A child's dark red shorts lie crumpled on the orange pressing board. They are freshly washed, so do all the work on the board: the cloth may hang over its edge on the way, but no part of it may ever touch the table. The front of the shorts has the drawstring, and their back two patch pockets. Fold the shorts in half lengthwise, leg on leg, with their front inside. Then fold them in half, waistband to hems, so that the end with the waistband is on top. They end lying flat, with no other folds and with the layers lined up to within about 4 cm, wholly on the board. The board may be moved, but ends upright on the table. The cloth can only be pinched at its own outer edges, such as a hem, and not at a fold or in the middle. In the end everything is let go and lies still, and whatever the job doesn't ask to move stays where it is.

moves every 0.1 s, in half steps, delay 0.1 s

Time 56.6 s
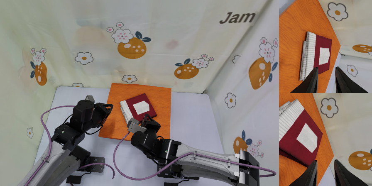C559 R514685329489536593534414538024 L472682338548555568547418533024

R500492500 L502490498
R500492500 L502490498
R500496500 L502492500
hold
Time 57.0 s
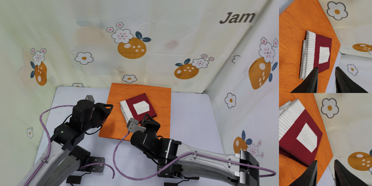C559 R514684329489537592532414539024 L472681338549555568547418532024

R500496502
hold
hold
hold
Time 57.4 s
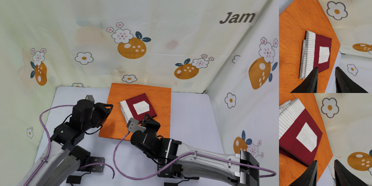C559 R514684329490538592532413539024 L472681338549555568547418533024

hold
hold
hold
hold
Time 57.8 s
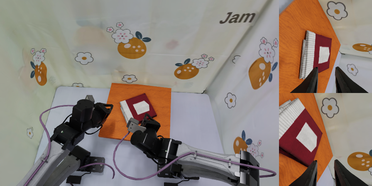C559 R514684329490538592532413539024 L472681338549555568547418533024

hold
hold
hold
hold
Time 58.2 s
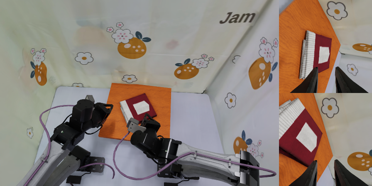C559 R514684329490538592532413539024 L472681338549555568547418533024

hold
hold
hold
hold
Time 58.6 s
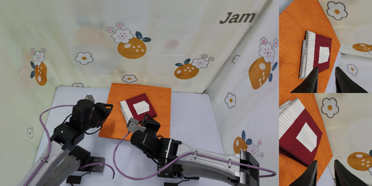C559 R514684329490538592532413539024 L472681338549555568547418533024

done
